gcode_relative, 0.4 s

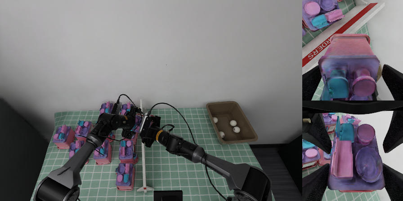R 342 42 255, 68 51 -52, 72 -36 59, 77. L 369 85 254, 47 -38 -79, 72 -35 60, 99. Camera -66 22 919, 66 -2 -75, -3 -100 -1

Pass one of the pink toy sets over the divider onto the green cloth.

T1 G91 G1 X-4.9 Y-36.6 Z-2.7 A1.0 B1.5 C-2.6 S59.7
T2 G91 G1 X-27.9 Y15.1 Z37.2 A0.3 B0.3 C-0.2 S99.3
